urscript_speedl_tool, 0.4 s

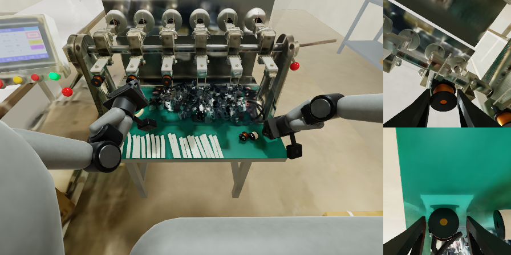R 283 513 479, -14 86 49, -96 0 -29, 43. L -177 308 477, -1 -2 100, -87 49 0, 29. Base. Camera 534, -1 71 70, 100 1 0

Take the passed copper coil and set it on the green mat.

speedl(in_tool([-0.030, 0.017, -0.054, -0.05, -0.02, -0.01]), a=5) # right
rq_move(129) # right
speedl(in_tool([0.000, 0.006, -0.006, -0.03, 0.01, 0.00]), a=5) # left
rq_move(255) # left
set_base([0.000, 0.000, 0.000])
